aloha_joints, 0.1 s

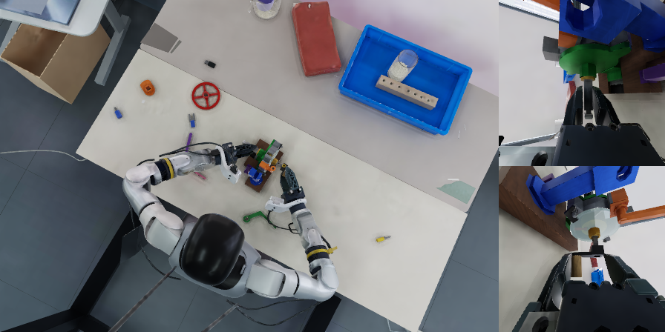R joints -19 -55 49 -2 -30 -11 -17, 300 -78 60, 73 66 -17, 30 -8 95, 48. L joints -37 55 -59 -1 23 -9 5, 324 38 76, 62 -74 -27, -32 7 -94, 12. Camera 49 -72 1468, 16 7 -98, 40 -91 0
[-0.654, 0.968, -1.030, -0.011, 0.399, -0.162, 0.088, 0.15, -0.323, -0.968, 0.849, -0.032, -0.518, -0.185, -0.300, 0.58]

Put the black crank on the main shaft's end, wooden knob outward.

[-0.654, 0.966, -1.025, -0.010, 0.397, -0.164, 0.097, 0.00, -0.319, -0.953, 0.850, -0.059, -0.522, -0.140, -0.276, 0.05]
